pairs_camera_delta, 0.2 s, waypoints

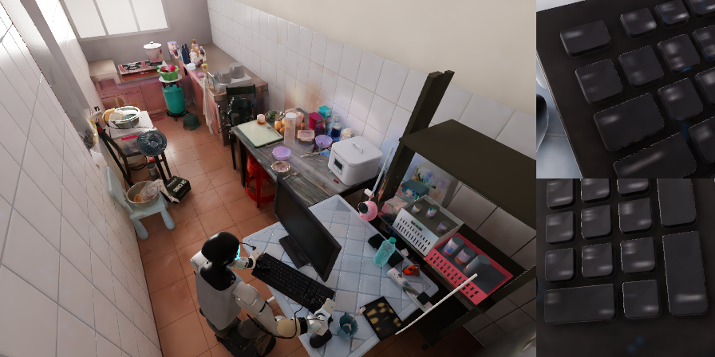R 260 632 1269, 24 1 97, 79 57 -20, 82. L -21 468 1435, 73 23 65, 52 44 -73, 81. Camera 1364, 0 -73 -68

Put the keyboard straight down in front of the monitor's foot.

R: position x=-7 y=-6 z=+6 rotation rx=+1.0 ry=-0.8 rz=-0.2 grip=+1 | L: position x=+7 y=+3 z=-7 rotation rx=-0.5 ry=+1.2 rz=-0.1 grip=+1
